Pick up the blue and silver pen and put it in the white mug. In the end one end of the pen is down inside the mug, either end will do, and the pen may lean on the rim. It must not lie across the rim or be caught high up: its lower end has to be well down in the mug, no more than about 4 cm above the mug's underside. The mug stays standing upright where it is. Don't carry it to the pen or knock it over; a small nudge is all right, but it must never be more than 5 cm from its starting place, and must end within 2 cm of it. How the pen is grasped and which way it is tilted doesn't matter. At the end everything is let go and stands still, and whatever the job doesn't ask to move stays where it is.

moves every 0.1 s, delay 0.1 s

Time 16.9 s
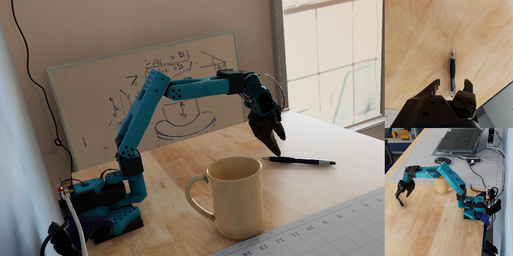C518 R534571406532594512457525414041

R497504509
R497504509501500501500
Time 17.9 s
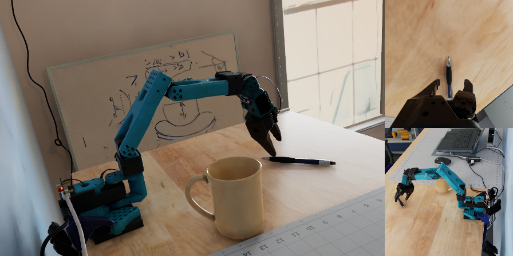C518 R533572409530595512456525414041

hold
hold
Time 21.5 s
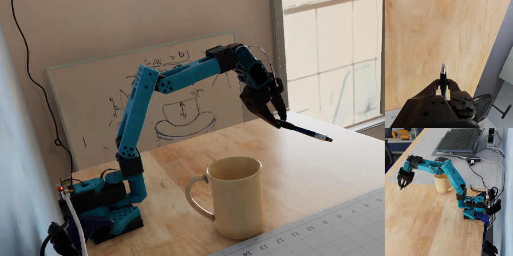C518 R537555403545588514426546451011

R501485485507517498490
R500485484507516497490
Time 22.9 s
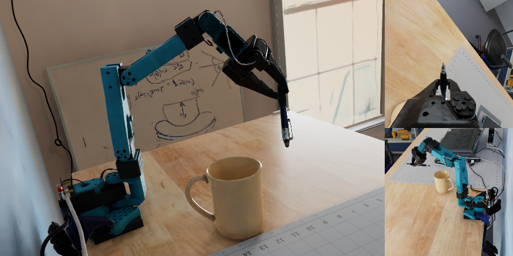C518 R533535380564576502431557546011

R493491487509515496490
R492491487509515496490
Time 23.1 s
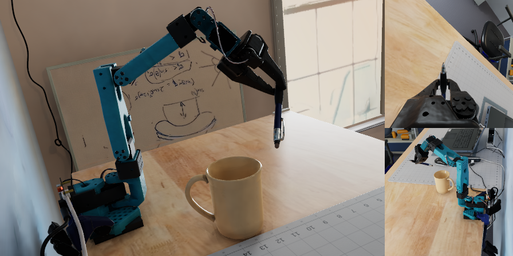C518 R531533377567574500439555558011

R492492487509515495490
R492492486509515495490
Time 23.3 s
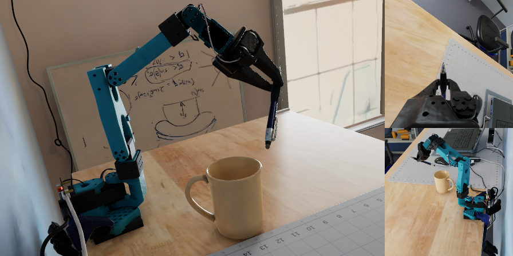C518 R530531374569572497448552568011

R493493487509515495490
R493493488510515494490
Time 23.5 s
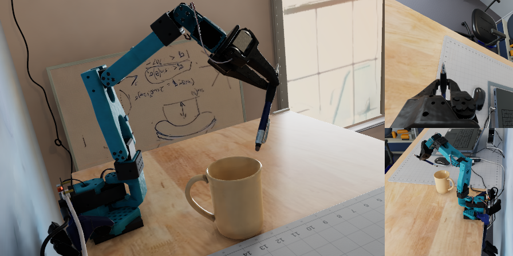C518 R528530371570571494458548577011

R492493488510515494490
R492492488509514494490
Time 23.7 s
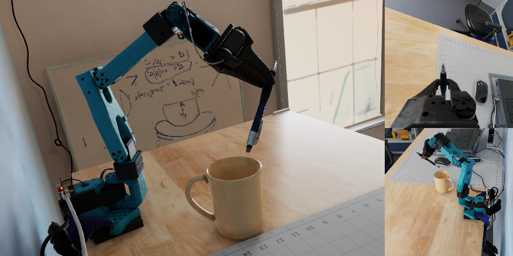C518 R526529368571570491469542585011

R493494488509514493490
R493494489509514493490
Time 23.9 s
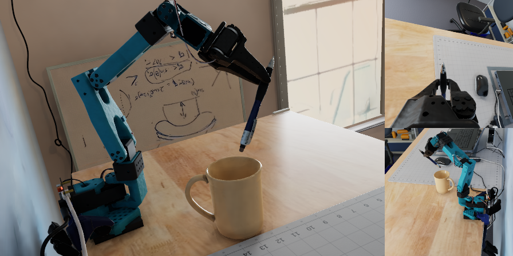C518 R524527366573567488480537591011

R492495489510514493490
R492495489510514492490
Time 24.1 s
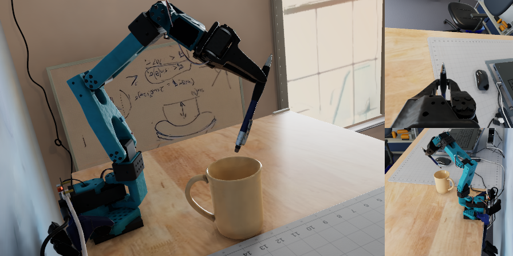C518 R522526363574565485492531595011

R493497489509514492490
R493498489509514492490
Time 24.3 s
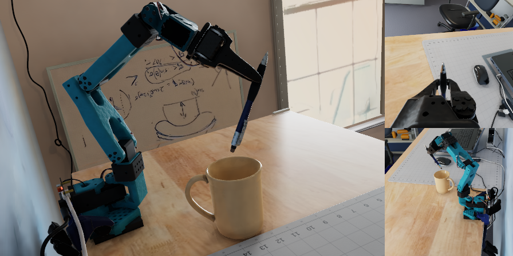C518 R520526361576562481505524597011

R492499490510514492490
R492499490509513492490
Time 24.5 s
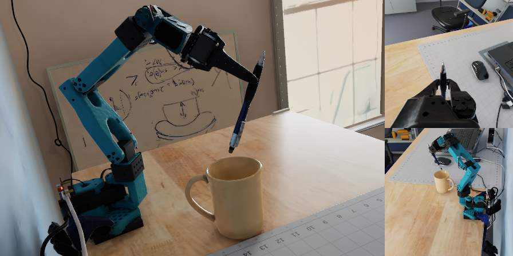C518 R518526359577560478516515597011

R492509491508512492490
R491518493508511492490
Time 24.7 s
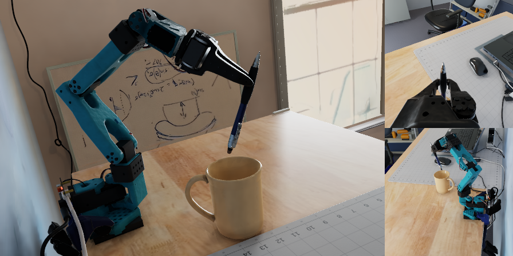C518 R517526357578557474527508596011

R493528497505506496490
R496531501
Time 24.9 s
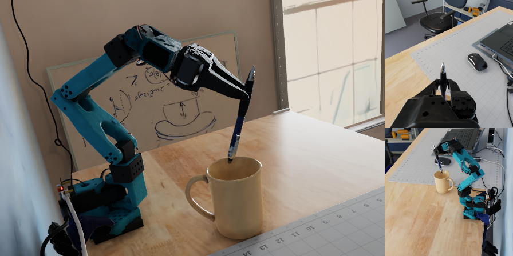C518 R515531356578555471534501594011

R496531502
R498518501
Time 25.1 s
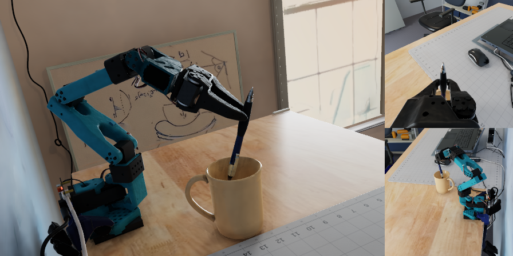C518 R514538356578555471535500594011

R499514501
R499514500
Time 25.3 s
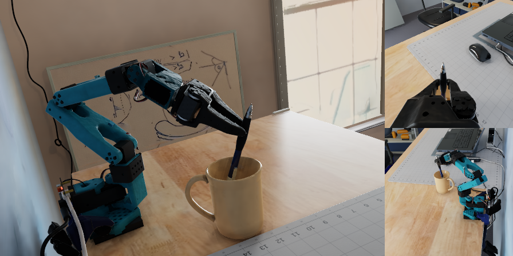C518 R513542356578556471535500594011

R499515500
R499511501
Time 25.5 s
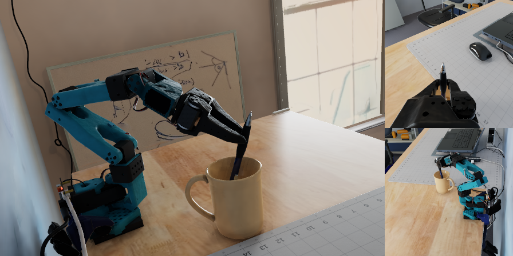C518 R513545356578555471535500594011

R499509501
R500507500
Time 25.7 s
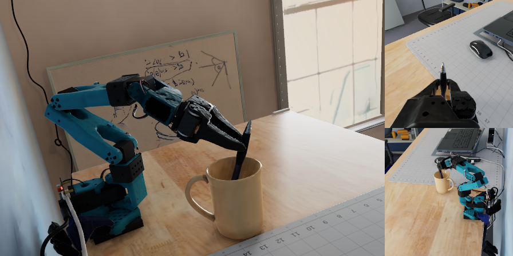C518 R512547356578556471535500594011

R500505500
R500505500
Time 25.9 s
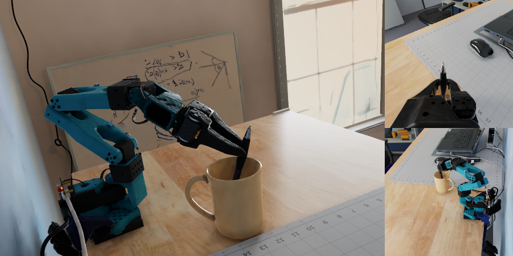C518 R512549357578556471535500594011

R501505500
R500505500
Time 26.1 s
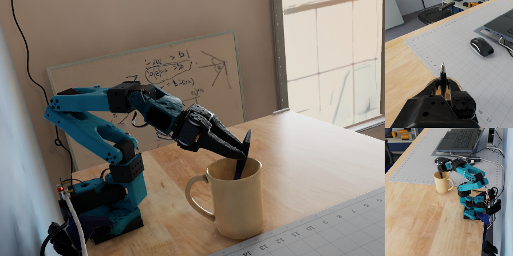C518 R512550357578555471535500594011

R500502500
hold
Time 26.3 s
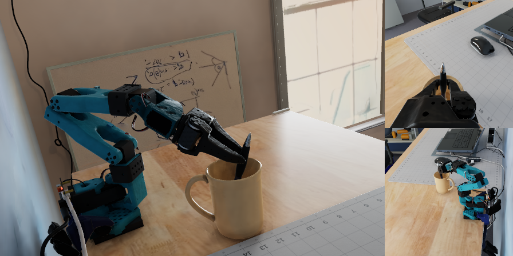C518 R512552357578556471535500594011

hold
hold
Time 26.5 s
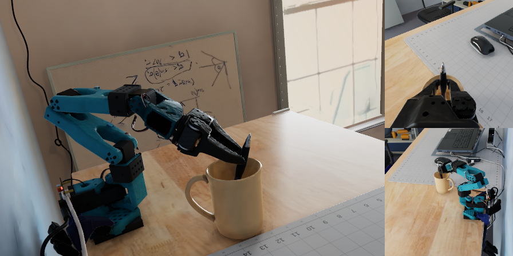C518 R512552357578556471535500594011

hold
hold
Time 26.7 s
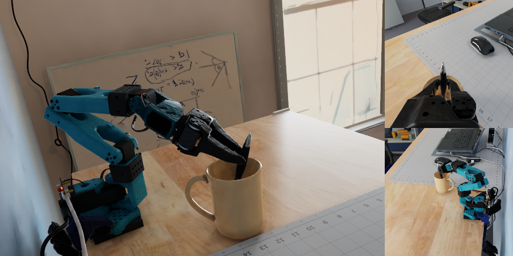C518 R512552357578555471535500594011

hold
hold
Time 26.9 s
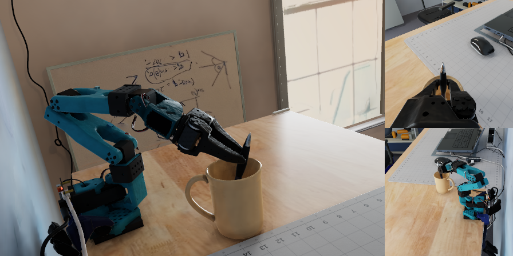C518 R512551357578555471535500594011

R500500500500500500522
R500500500500500500522
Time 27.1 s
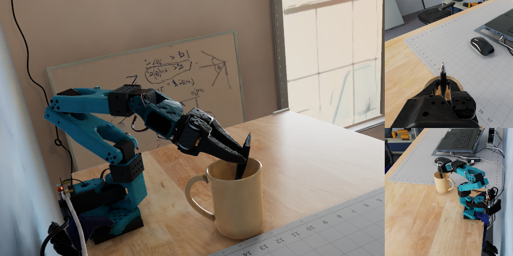C518 R512551357578555471535500594013

R500500500500500500517
hold
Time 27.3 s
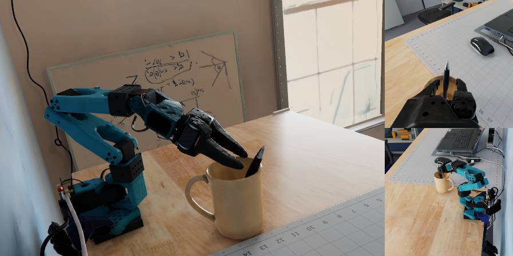C518 R512551357578555471535500594029

hold
hold
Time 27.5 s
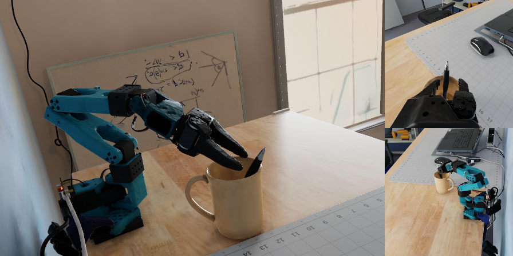C518 R512551357578555471535500594031

hold
R498489501501500503500
R496477502502499506500
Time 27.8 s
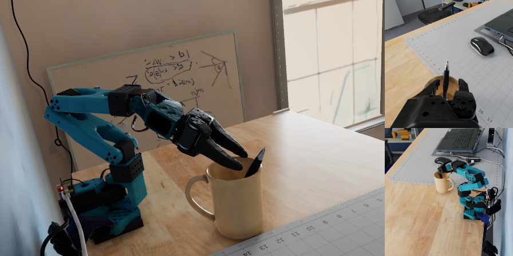C518 R512551357578556471535500594031

R494462503503499508500
R492455504504500510500
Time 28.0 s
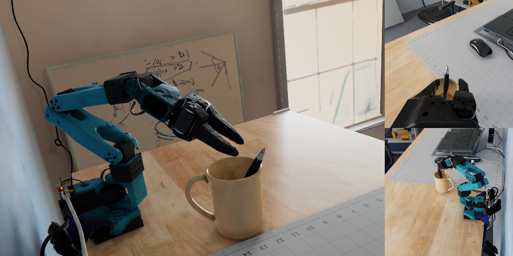C518 R511544357576559472535500594031

R496473502502499505500
R500494500
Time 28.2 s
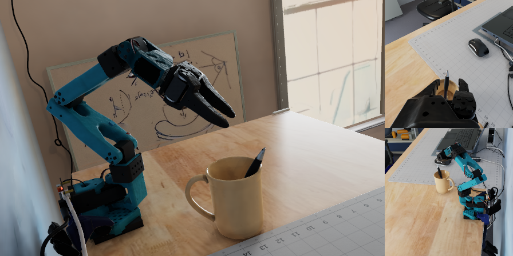C518 R509535358573563473535500594031

R500504501
R500503501
